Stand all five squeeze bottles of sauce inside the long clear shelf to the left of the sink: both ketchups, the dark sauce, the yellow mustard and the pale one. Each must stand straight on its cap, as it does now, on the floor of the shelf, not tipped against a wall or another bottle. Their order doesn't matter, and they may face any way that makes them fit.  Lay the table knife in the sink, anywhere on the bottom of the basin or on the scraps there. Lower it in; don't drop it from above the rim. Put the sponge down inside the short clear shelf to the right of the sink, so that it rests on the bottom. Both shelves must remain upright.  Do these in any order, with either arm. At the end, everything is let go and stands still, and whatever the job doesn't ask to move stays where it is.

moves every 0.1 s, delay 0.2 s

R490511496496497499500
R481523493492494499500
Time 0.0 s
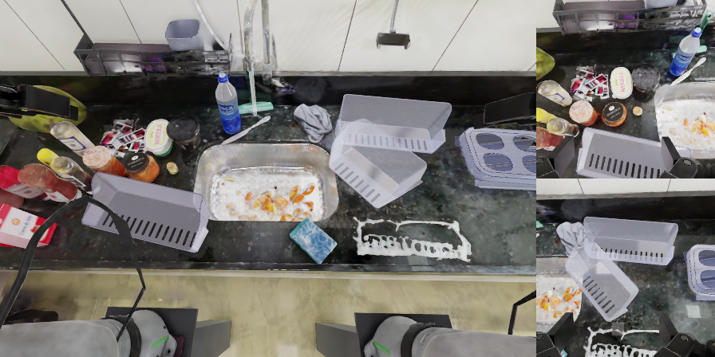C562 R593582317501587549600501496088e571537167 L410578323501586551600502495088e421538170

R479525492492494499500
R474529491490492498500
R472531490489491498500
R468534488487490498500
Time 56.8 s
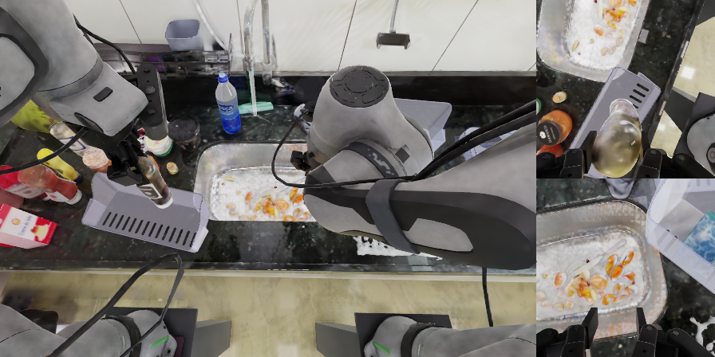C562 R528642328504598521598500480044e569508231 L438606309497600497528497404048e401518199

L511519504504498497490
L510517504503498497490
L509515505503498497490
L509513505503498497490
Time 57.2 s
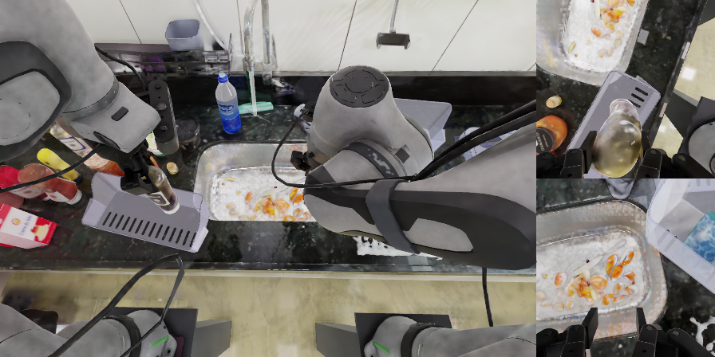C562 R528642328504598521598500480044e569508231 L440611308498600497528498404048e401518199

L508512505503498497490
L508512505503498497490
L507511505503497497490
L507508505503497497490
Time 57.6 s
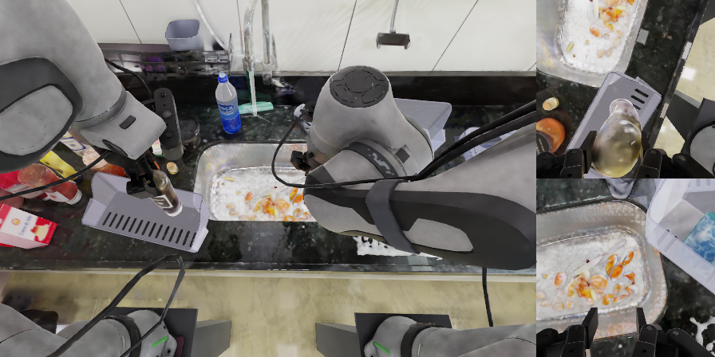C562 R528642328504598521598500480044e569508231 L440615308498600497528498404048e401518200

L507505505503497497490
L506503506503498497490
L506502506504498497490
L506502504503498498490
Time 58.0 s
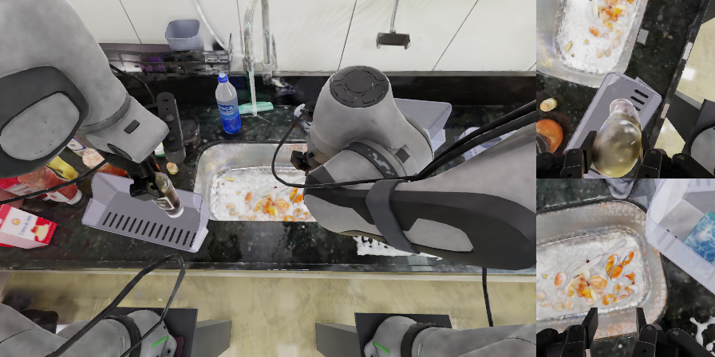C562 R528642328504598521598500480044e569508231 L441617308498600497529498404048e401517201

L505501501
L504500499
L502499499
hold
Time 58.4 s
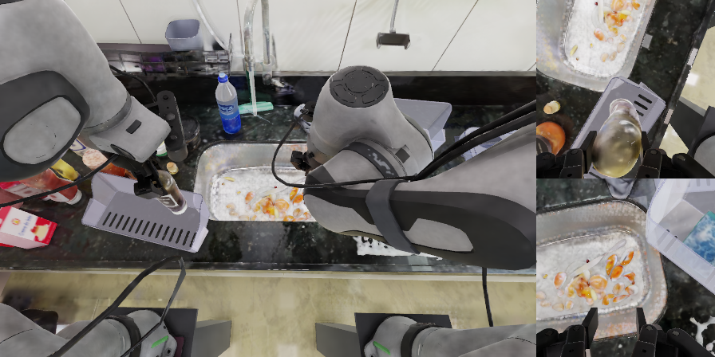C562 R528642328504598521598500480044e569508231 L442618309499600499530500405048e401517201

hold
hold
hold
hold
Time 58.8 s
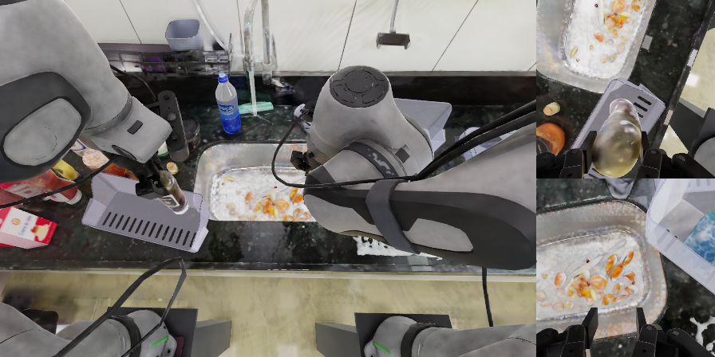C562 R528642328504598521598500480044e569508231 L443617309500600500531500405047e400517201

hold
hold
hold
hold
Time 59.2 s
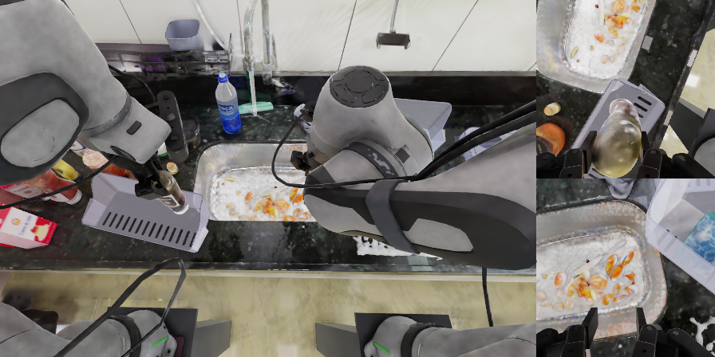C562 R528642328504598521598500480044e569508231 L443617309500600500531500405047e400518200

L499515500
L499530500
L499533501
L498540501
L497542503
L496541504
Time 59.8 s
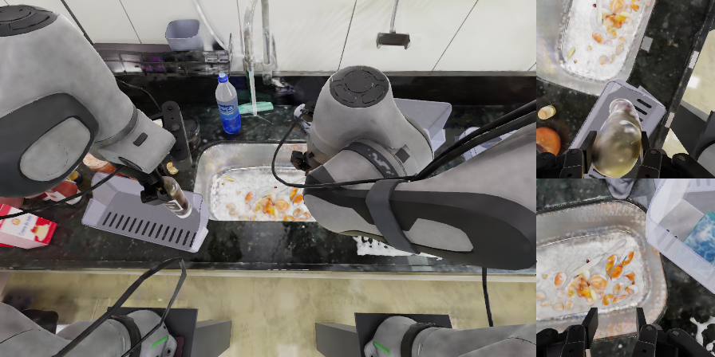C562 R528642328504598521598500480044e569508231 L443624308501600500530500405047e401517202

L496537504
L496532504
L496526505
L496522505
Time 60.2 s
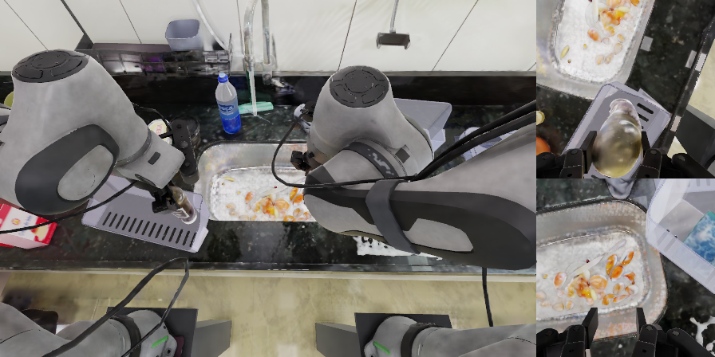C562 R528642328504598521598500480044e569508231 L443635308501600500530500405047e403514207

L496518504
L496515504
L496514504
L496513504
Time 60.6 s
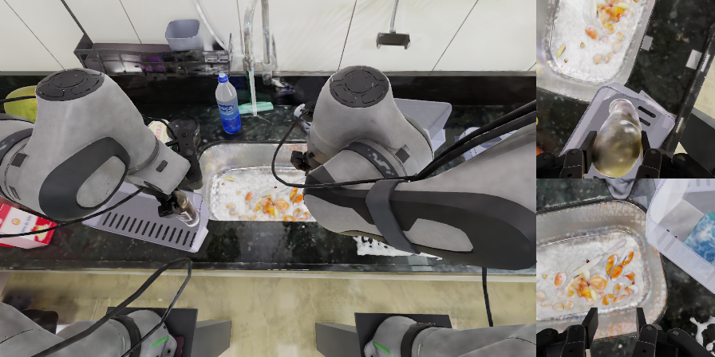C562 R528642328504598521598500480044e569508231 L443640308501600500530500405047e405512212

L495513503
L495513503
L496510503
L496507503
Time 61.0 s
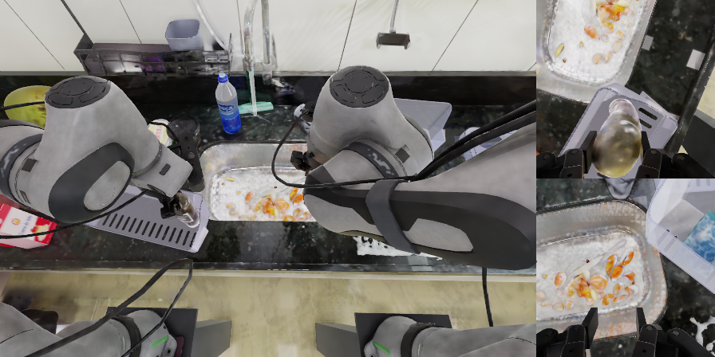C562 R528642328504598521598500480044e569508231 L443643308501600500530500405047e407511215

L496505503
L496504503
L496503503
L496503503
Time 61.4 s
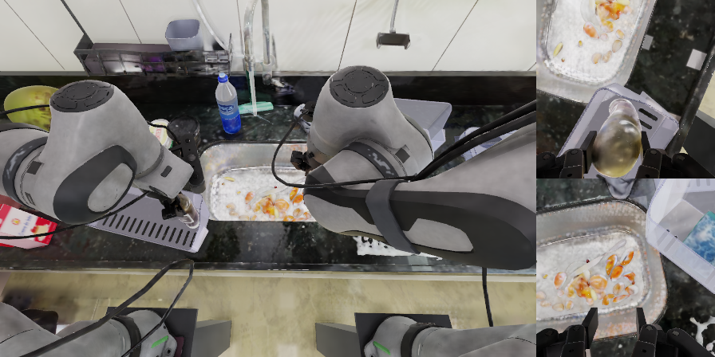C562 R528642328504598521598500480044e569508231 L443645308501600500531500405047e407511216

L496503503
L497502502
L498501502
L498501502
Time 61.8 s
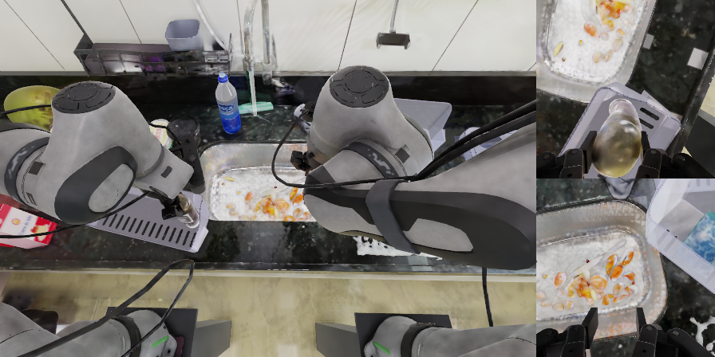C562 R528642328504598521598500480044e569508231 L443645308500600500530500405047e407511217

L498501502
L499501501
hold
hold
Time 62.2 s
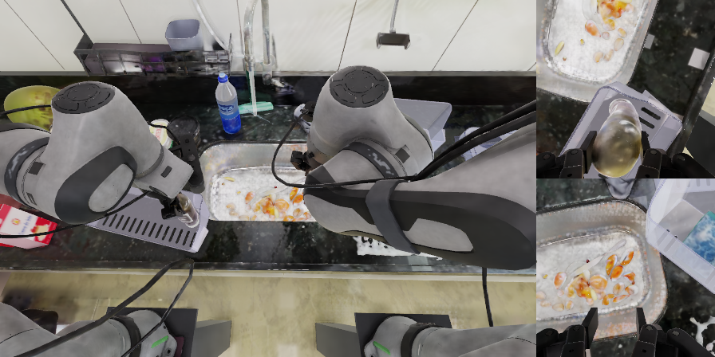C562 R528642328504598521598500480044e569508231 L442645309500600500530500405047e408511217

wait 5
L500500499500500500522
L500500499500500500522
L500500499500500500522
L500500499500500500516
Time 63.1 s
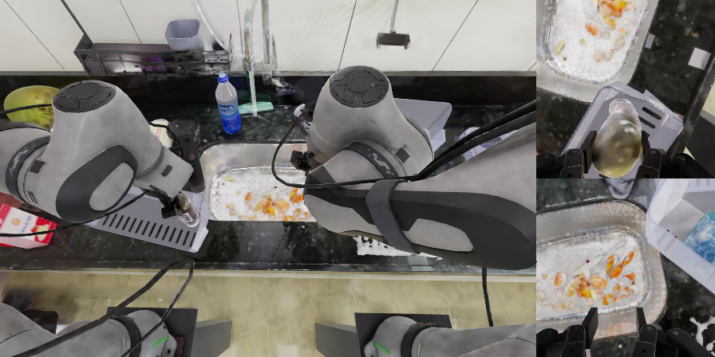C562 R528642328504598521598500480044e569508231 L442645309500600500531500405047e408511218

L501499500500500499506
L501498500
L501498500
L501498500
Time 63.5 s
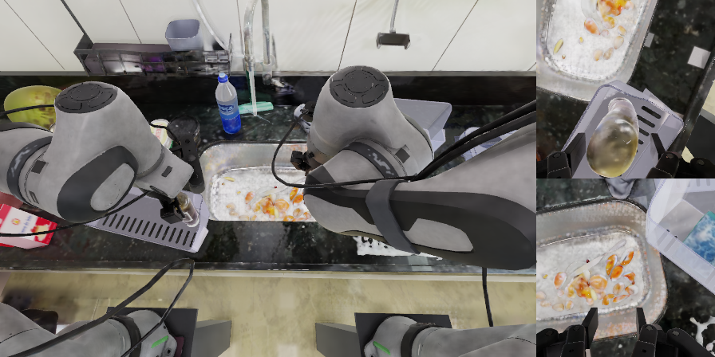C562 R528642328504598521598500480044e569508231 L442646309499600500530500405069e408511218

L501498500
L501498500
L501498500
L501498500
L501482500
L501466499
L493448502499501500500
L486436505499502500500
L475449511499503499500
L466467516499504499500
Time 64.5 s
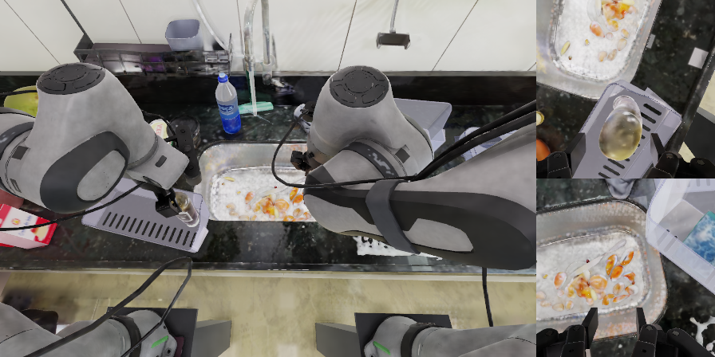C562 R528642328504598521598500480044e569508231 L441637311499600500531500405069e406512213

L459485518498505500500
L467496512497504501500
L467501514497505502500
L465503517497505503500
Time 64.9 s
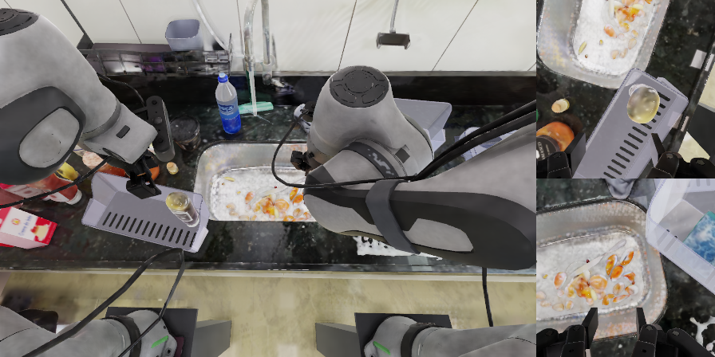C562 R528642328504598521598500480044e569508231 L433626316502600502529502404069e403515206

L459503522497505503500
L467504518497504503500
L465504521497504503500
L464504523498505503500
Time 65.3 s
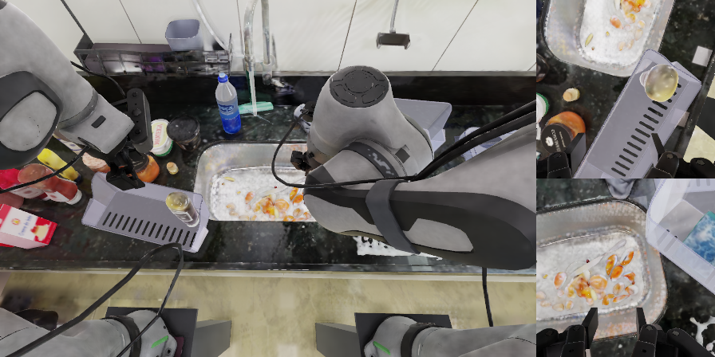C562 R528642328504598521598500480044e569508231 L423625321502600502527501404069e404514209

L458504527498505503500
L466505522498504503500
L465505523498504503500
L463505524498505503500
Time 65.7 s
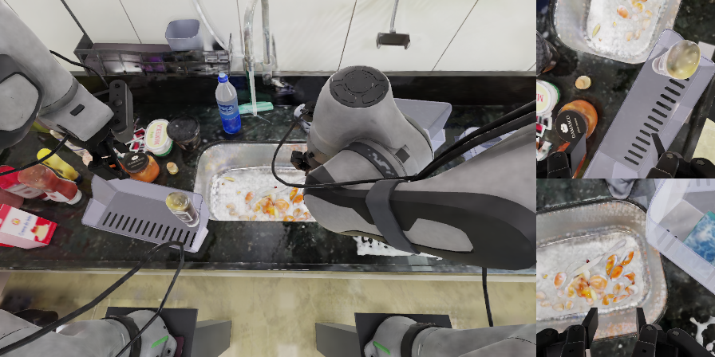C562 R528642328504598521598500480044e569508231 L414625326502600502525501403069e404512214

L458505527498506503500
L466505522498505502500
L465506523498504502500
L464506525498504502500
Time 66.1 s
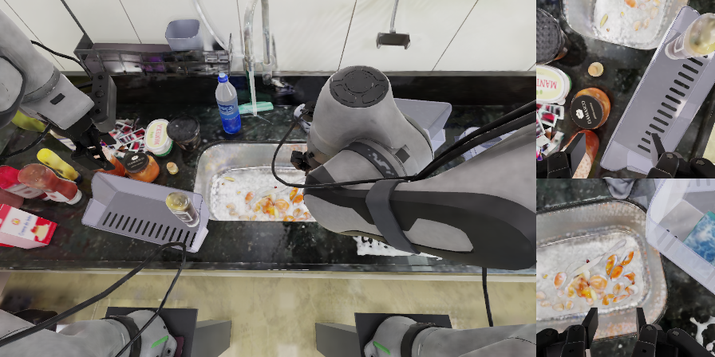C562 R528642328504598521598500480044e569508231 L404625332502600501523501403069e405511221

L460505528498505502500
L470505523498504501500
L470505524498504501500
L469506526499504500500
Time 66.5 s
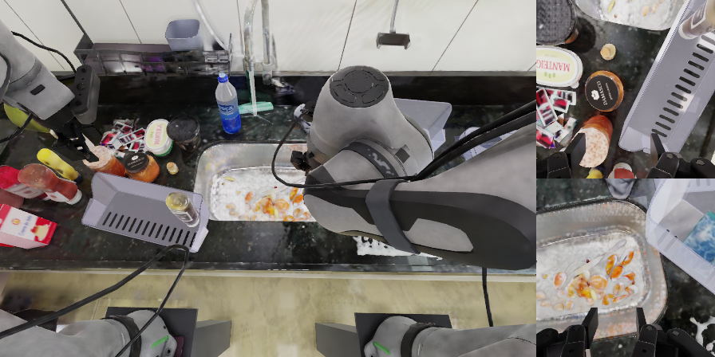C562 R528642328504598521598500480044e569508231 L393625338500600501520501402069e406510228

L464506529499504500500
L472506524498503500500
L470506525498504501500
L468505527498504501500
